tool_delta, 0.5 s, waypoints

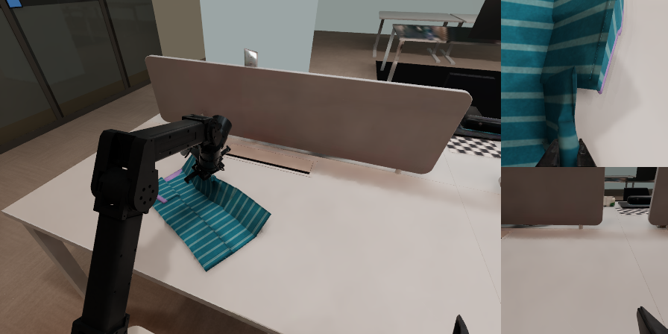R 376 436 156, 31 3 95, 95 2 -31, 87. L -139 510 644, -19 88 44, 70 -20 69, 12. Camera 603, 0 60 80, 100 0 0

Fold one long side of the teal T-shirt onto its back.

R500500500500500500501 L509458495498504499488
